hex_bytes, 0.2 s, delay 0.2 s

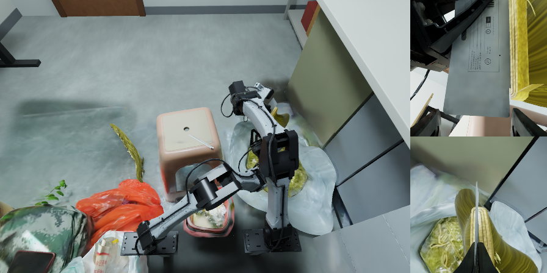R 270 708 599, 77 51 37, 58 -34 -74, 1. L 214 752 503, -23 -7 97, 48 86 17, 56. Camera 1297, 0 84 55, 100 0 0

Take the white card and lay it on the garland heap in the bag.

8077F7802800800800FFF7647CA7877DE7ED7DF4EC
